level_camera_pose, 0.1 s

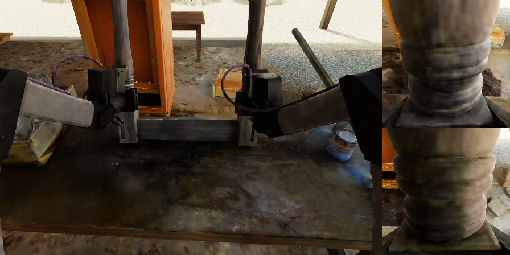R 190 396 646, 3 30 96, 100 -2 -2, 58. L -212 388 651, 1 33 95, 100 1 -2, 58. Camera 555, 0 63 78, 100 0 0
R547599411503530596600498498058 L447597413501533595600501498058

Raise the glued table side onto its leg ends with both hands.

R548602406505517598600498496017 L448597408505517598600500495047
